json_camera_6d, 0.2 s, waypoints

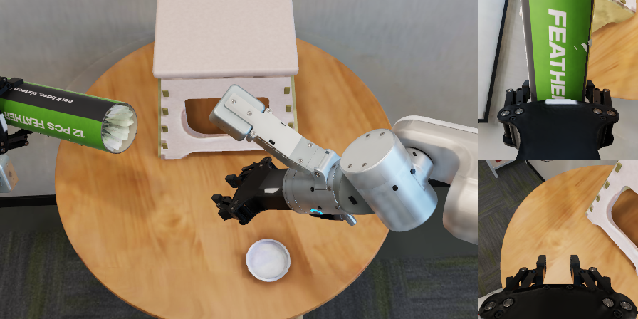R -12 41 743, -60 7 80, 52 -72 45, 26. L -321 -76 836, 53 -49 69, 10 85 52, 67. Camera 859, -1 -50 -87
{"right": {"position": [-0.012, 0.041, 0.743], "rotation": [-0.604, -0.688, -0.401, 0.521, -0.722, 0.454], "gripper": 0.026}, "left": {"position": [-0.321, -0.076, 0.836], "rotation": [0.842, 0.206, -0.498, 0.102, 0.847, 0.522], "gripper": 0.067}}

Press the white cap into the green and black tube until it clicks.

{"right": {"position": [0.006, 0.063, 0.756], "rotation": [-0.681, -0.684, -0.262, 0.541, -0.711, 0.449], "gripper": 0.036}, "left": {"position": [-0.321, -0.076, 0.836], "rotation": [0.842, 0.206, -0.498, 0.102, 0.847, 0.522], "gripper": 0.026}}
